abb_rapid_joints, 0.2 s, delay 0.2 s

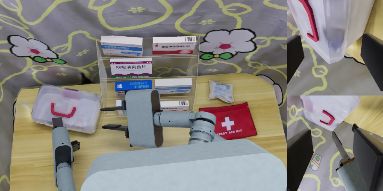R joints 146 -94 35 103 28 -61 -41, 384 115 220, 25 81 -54, -91 0 -42, 45. L joints -95 -89 146 -125 72 80 50, 381 287 140, 76 26 -60, -65 19 -74, 69. Camera 159 31 1020, 33 -4 -94, -11 -99 0
T_ROB_R: MoveAbsJ [146.1,-94.2,34.9,102.9,28.2,-61.2,-40.8], vmax, fine, tool0;
T_ROB_R: g_MoveTo 45.4;
T_ROB_L: MoveAbsJ [-95.1,-88.5,146.0,-125.0,71.5,80.3,50.3], vmax, fine, tool0;
T_ROB_L: g_MoveTo 68.9;

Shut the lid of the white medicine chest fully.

T_ROB_L: MoveAbsJ [-94.5,-88.7,146.9,-126.6,72.4,81.0,51.3], vmax, fine, tool0;
T_ROB_L: g_MoveTo 67.7;
